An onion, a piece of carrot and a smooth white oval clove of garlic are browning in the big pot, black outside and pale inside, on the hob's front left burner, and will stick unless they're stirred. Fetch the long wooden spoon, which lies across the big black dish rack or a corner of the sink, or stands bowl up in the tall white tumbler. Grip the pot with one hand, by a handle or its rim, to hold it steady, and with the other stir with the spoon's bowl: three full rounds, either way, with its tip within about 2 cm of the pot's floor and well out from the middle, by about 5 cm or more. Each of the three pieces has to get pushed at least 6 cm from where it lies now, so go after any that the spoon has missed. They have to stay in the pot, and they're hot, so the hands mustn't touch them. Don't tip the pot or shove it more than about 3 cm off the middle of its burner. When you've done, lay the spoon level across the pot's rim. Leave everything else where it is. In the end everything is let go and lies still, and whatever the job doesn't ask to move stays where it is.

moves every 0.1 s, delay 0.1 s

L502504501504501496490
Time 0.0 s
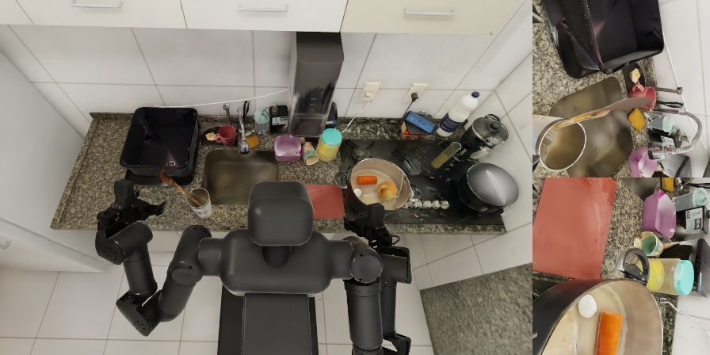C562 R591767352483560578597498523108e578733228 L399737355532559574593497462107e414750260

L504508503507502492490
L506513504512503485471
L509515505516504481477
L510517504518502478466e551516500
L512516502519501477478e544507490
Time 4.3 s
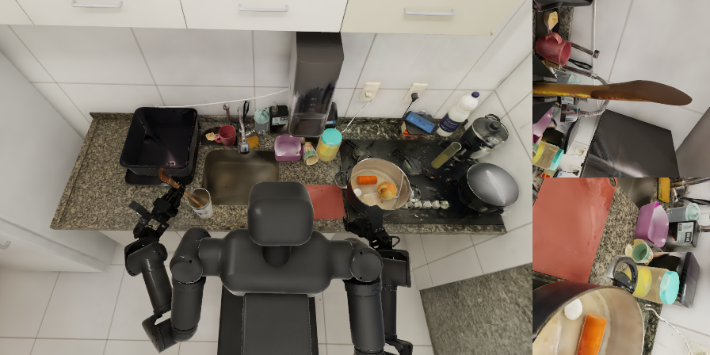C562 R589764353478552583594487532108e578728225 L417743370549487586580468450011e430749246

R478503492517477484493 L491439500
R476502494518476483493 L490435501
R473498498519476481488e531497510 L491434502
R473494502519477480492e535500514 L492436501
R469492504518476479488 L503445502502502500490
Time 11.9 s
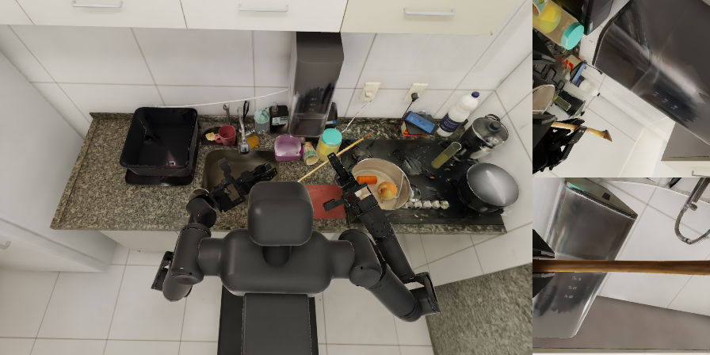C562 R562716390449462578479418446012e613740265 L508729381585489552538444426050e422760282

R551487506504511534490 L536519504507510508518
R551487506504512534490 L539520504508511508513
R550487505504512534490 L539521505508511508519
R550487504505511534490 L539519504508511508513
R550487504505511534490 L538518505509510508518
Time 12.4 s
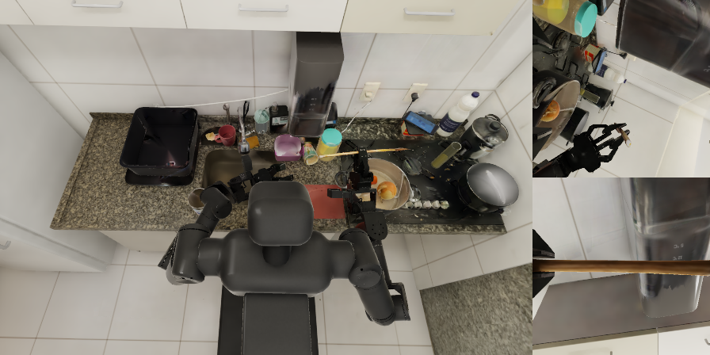C562 R589710393498441581518420442012e596752263 L526740384594497535531460414074e425761298

R550488504505511534490 L538519505509510508512
R549488503506511535490e479515524 L538520504508510508518
R549488503506512534490e485512531 L538520504508510508513
R545488504506511533490 L537519504508511508515
R546489503507510534490 L537520504508511508509
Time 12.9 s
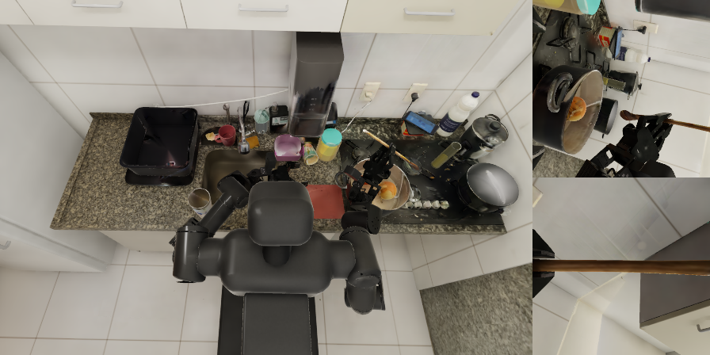C562 R616707395550451572547446430012e582761274 L544750386598507519520477405099e433759314

R547491502508511534490e480508556 L537520505509510508507
R550492500508512534490e489501564 L538522504509510509500
R546492501507511532490 L535521504508510509500
R544494499507511531490 L532519504508509508500
R534495499506508524490e495485557 L524515503506507506500e515484525
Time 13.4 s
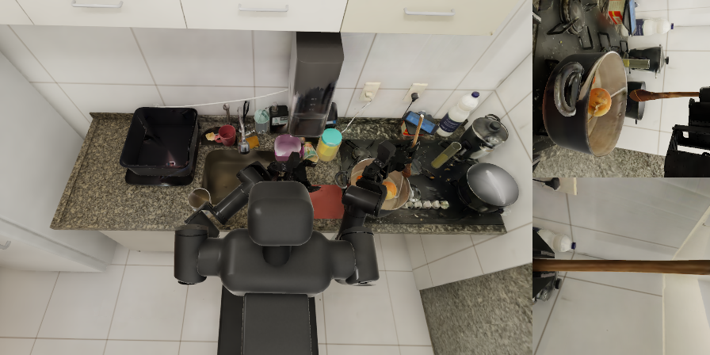C562 R639707397582487556554484417012e571763302 L562761389598520503505494400107e443754329

R528497499505507519490e504485543 L519512502505506505500e510484522
R517497498503504509490 L509508503503503503500
R508496498502502503490 L503502500
R503499498
R502500499
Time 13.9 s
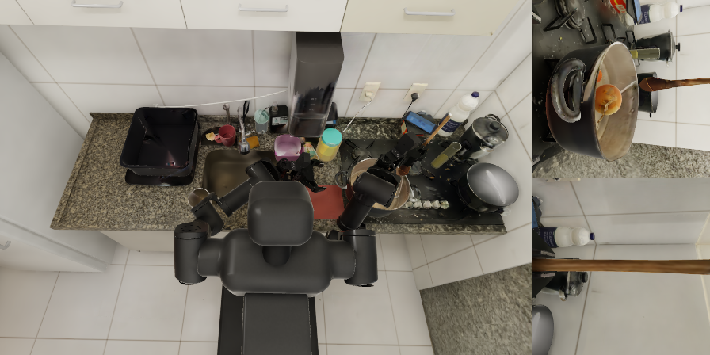C562 R647707397587503550550500413012e569758318 L568764390597526499499500400107e448749336

R502500499
R502500499
R501500499
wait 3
R502510501 L513504499
R503521502 L525507499
R504537502498500501490e502510473 L535508498
R504544502e504511468 L537509500e528485514
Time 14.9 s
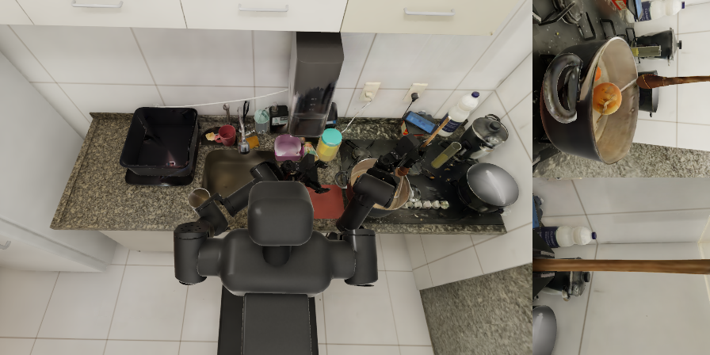C562 R648713398587503549549501413012e569760313 L576767389597525498498499400107e453747337

R504542500 L530507499e517478522
R502538499 L519506501
R500531499 L509504502502501502460
R500528500e512503477 L503502501502501501460
R500521500e517502480 L501500501501500500460
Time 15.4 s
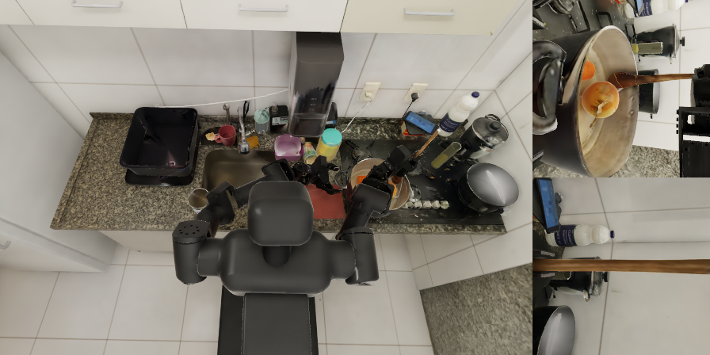C562 R649729398587504549549501413012e569763302 L585769389597526498498499400093e460741344

R498516501 L501499500501500500460
R490509497 L501499500501500500460e498493506
R484503492e507501481 L501499500501500500460e498493507
R478500488e510501476
R476499486
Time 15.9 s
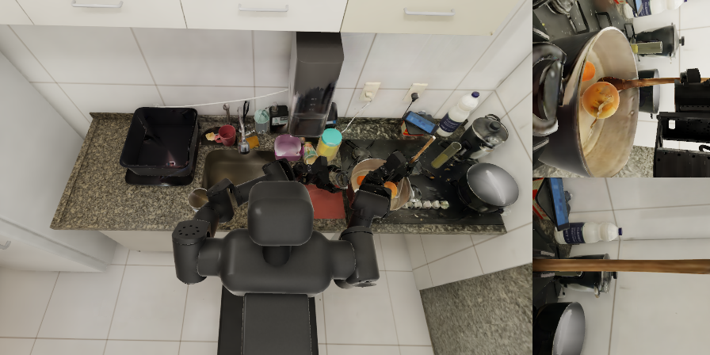C562 R647734395588505548548500412012e573764294 L585769389597526498498500400085e459739345

R474501486
R474502485e504499475
R477502487e511498476
R481500491 Le499494506
R492501501500492500490 Le498493506
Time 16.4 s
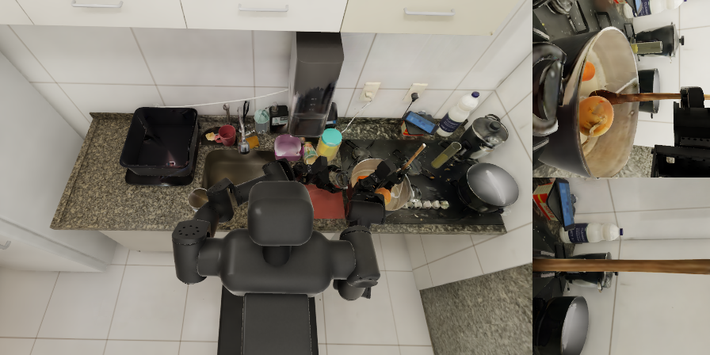C562 R637734387588504548548500412012e577763283 L585769389597525498498500400085e459739346

R501501509500486500490e529491480
R510499511499480499490e543484470
R511498514499474498490
R509500510499472499490
R507502508499472499490
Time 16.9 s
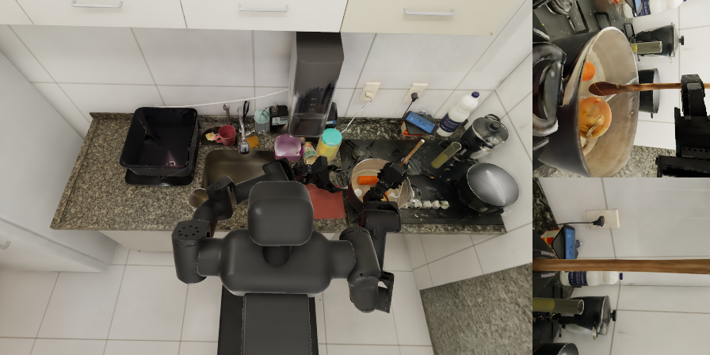C562 R636734394565505576576501435011e590758272 L585769389597526498498500400085e459738347

R506501508499471499490
R505502509499469499490e533474481
R506501508499470499490
R506502508499471499490 Le499494505
R505501507499477499490 Le499494505
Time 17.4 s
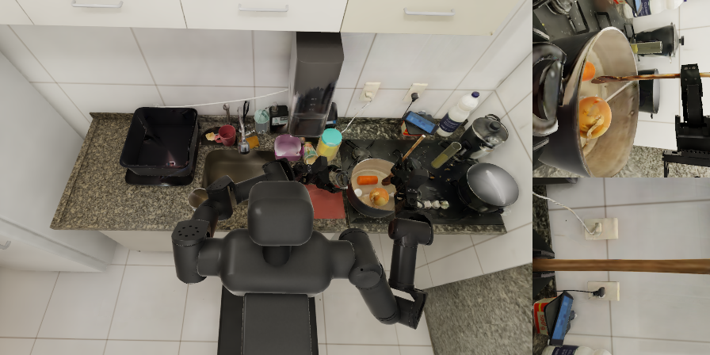C562 R636734400507504600600501493011e606746263 L585769389597525498498499400085e459737347

R506501506499483499490
R503500504500490500490
R503499502
hold
hold
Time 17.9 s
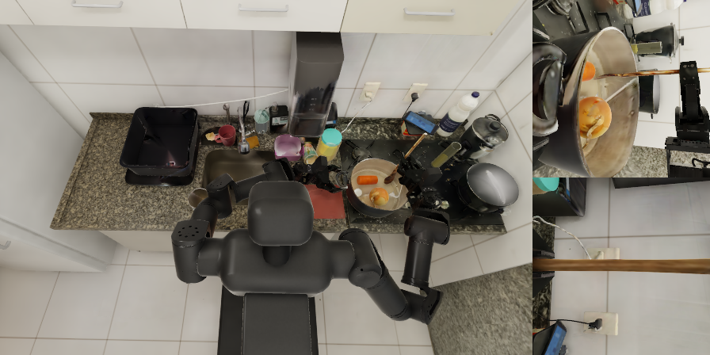C562 R637734402492505600600500508011e612742265 L585769389597526498498500400085e458736348

hold
hold
hold
R494500512500504500490
R488500524499508499490
R470501533499510500490
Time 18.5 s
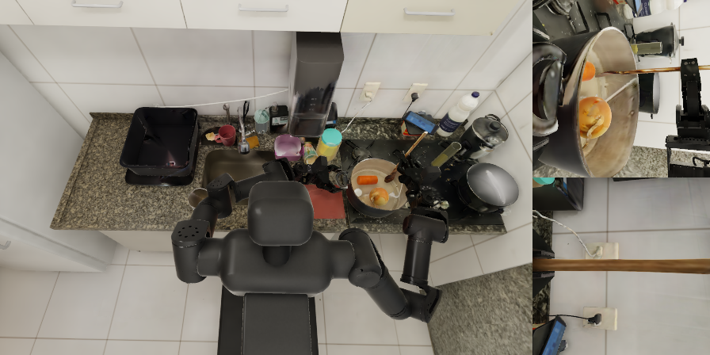C562 R637734405497505600600500503011e612743267 L585769389597526498498500400085e458736348

R460500536500513500490
R447500524500506500490
R440499513
R445501496499497501490
R448502485499496501490
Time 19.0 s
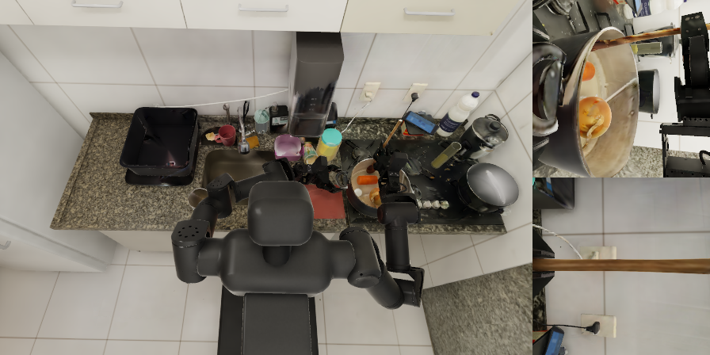C562 R617733415510506599599499490011e608748274 L585769389597526498498500400085e458736348

R459503475499496500490
R467504470499496500490
R480504465e483498463
R488502462500498500490e482494459
R494503457500498500490
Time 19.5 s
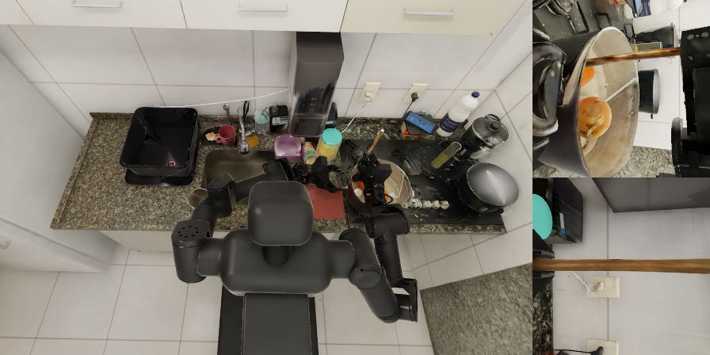C562 R600734402504506600600500496011e602748261 L585769389597526498498500400085e458736348

R499503453499498500490
R505504448498497500490
R510503445499497499490
R523504449499498499490
R533505454498498499490e488460461
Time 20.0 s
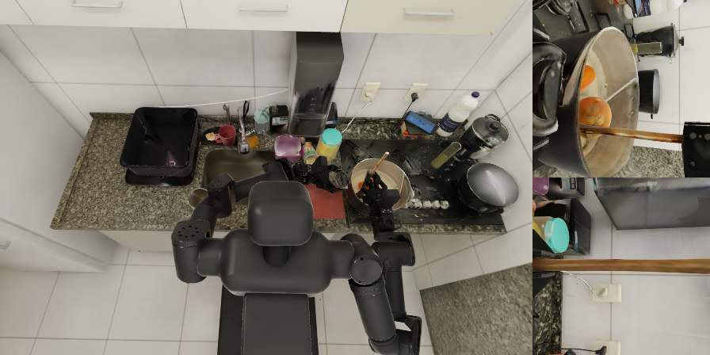C562 R601733378496505600600500504011e593737238 L585769389597526498498500400085e458736348

R546504466498499499490e504467477
R552505476
R555502494
R555500506
R549498522
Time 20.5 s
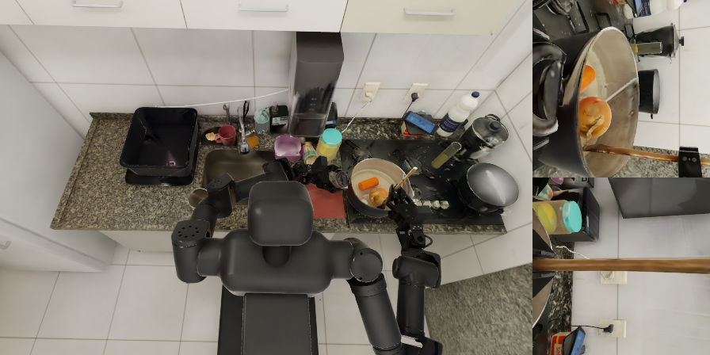C562 R623734367494507600600500506011e595727231 L585769389597526498498500400085e458736348

R544499532
R532498543
R524498549
R508500553
R499501554
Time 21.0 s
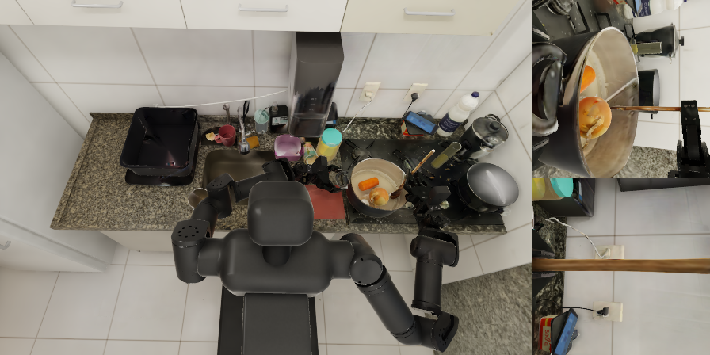C562 R641734389495506600600499505011e613731250 L585769389597526498498500400085e458736348

R490502544
R486501535
R490502518
R495502506
R500504500
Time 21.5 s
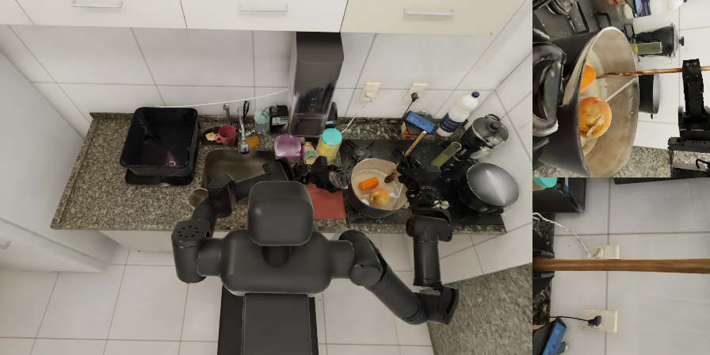C562 R637733403494506600600499506011e620733262 L585769389597526498498500400085e458736348

R500504500
R499503500
hold
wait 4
R493501511
R487501523
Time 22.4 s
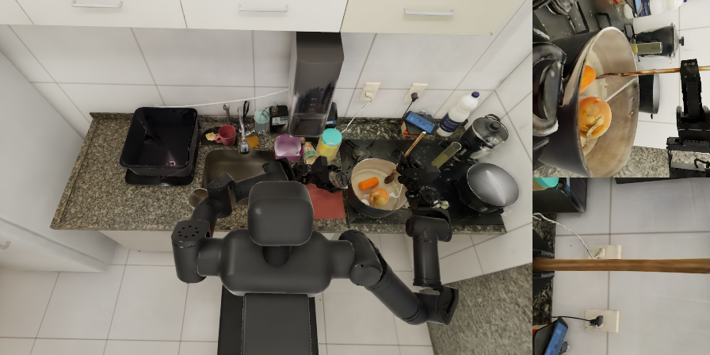C562 R637734403495507600600499505011e620733263 L585769389597526498498500400085e458736348

R471499529
R460498529
R448498519
R445498509
R445499494
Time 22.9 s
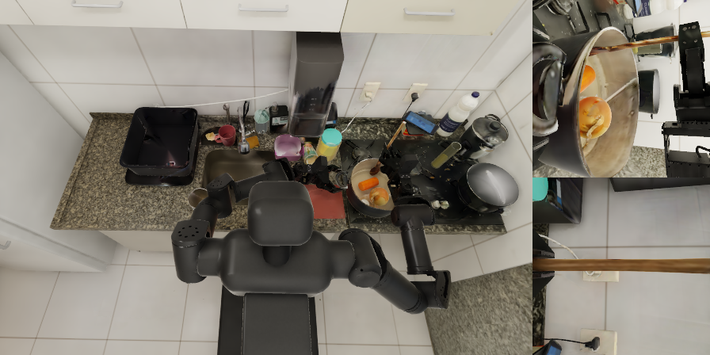C562 R617734414496507600600499504011e620735270 L585769389597526498498500400085e458736348

R448499483
R456501469500498501490e484506472
R463502460499497501490e481502462
R480500452
R491499448500498500490
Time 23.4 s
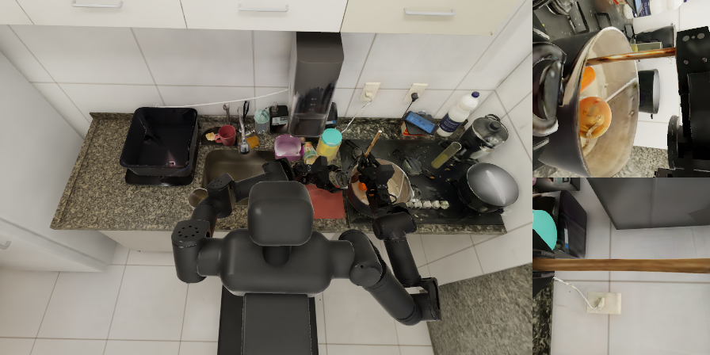C562 R598734401492507599600500508011e614737259 L585769389597526498498500400085e458736348

R507501446500498500490
R518502446499498499490
R530502451
R537501456
R546501465500501499490
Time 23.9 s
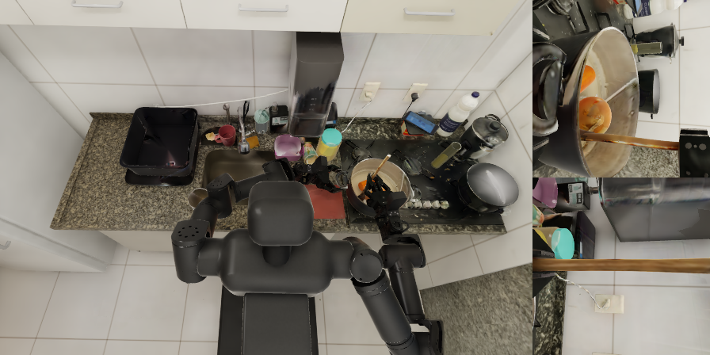C562 R602734376487506599599501513011e603727235 L585769389597526498498500400085e458736348

R552501472
R557501488499501499490
R558501500
R551496518e525512526
R547496530e529515533
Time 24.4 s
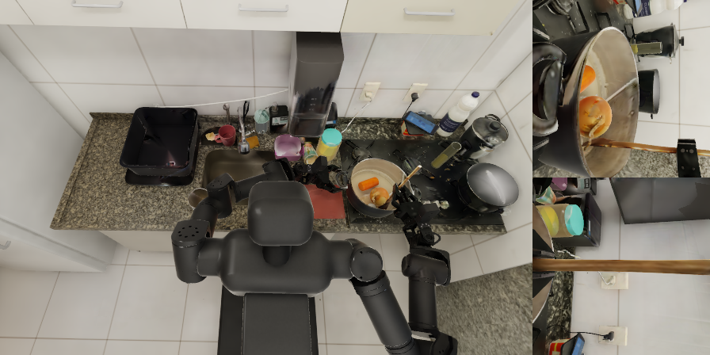C562 R627736369487508599599501513012e604723234 L585769389597526498498500400085e458736348

R535493542502501499490
R527494548
R510498552501501500490
R501498554
R490498545500500500490
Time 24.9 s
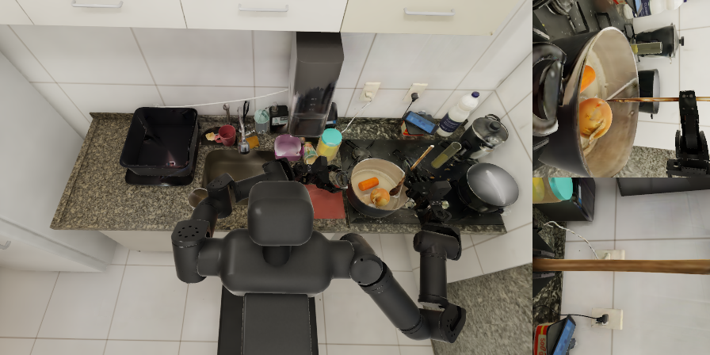C562 R640735391490507599599500510012e617728252 L585769389597526498498500400085e458736348

R487497535
R491499518
R497499506e499505505
Re497504501
hold
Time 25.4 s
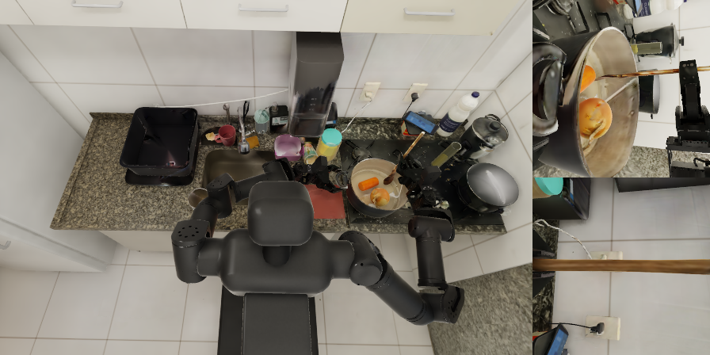C562 R636735402490507599599500510011e622729263 L585769389597526498498500400085e458736348

hold
hold
R493498514501501500490
R485497527502502500490
R461498533
R444500532501501501490
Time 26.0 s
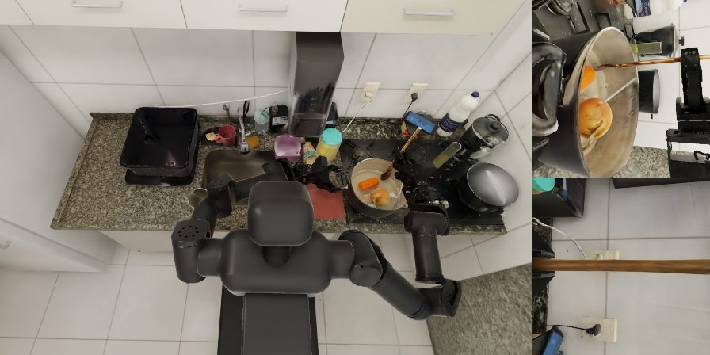C562 R632734409493506600600500507011e622731266 L585769389597526498498500400085e458736348

R430500513500500501490
R427500494500500500490
R436501470500501500490e481512474
R445503454e476508459
R469503442499502501490
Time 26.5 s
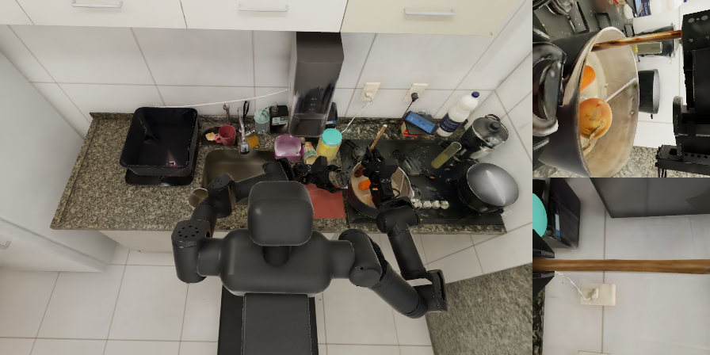C562 R601733407496505600600499505011e618735265 L585769389597526498498500400085e458736348

R486501436
R508503437499503500490
R523504441499503500490
R539504452499504499490
R549504460498504499490
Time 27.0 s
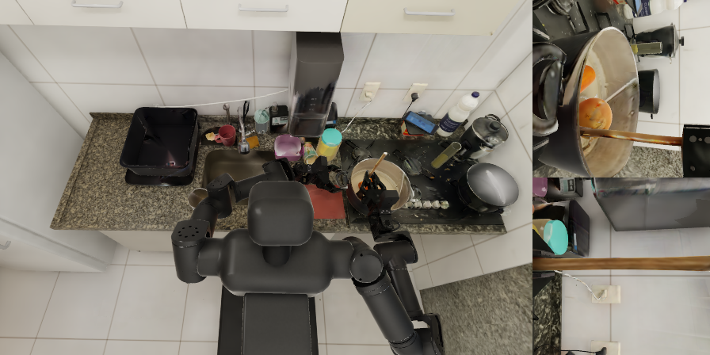C562 R600733378497504600600501503011e604727237 L585769389597526498498500400085e458736348

R558503472499506499490
R563502480499507499490e491496492
R567501499499513499490
R569498514500519499490
R553495537501520499490
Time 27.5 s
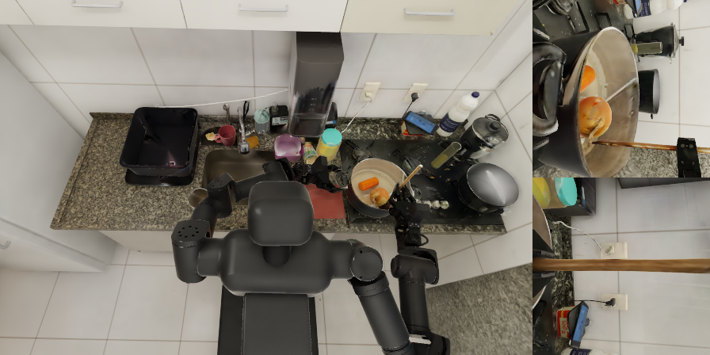C562 R630735370513506599599501487011e600724232 L585769389597526498498500400085e458736348

R542496552501522499490
R516496562501521500490
R500497564501521500490
R485496560501521500490e511537583
R480496555501522500490e497537587
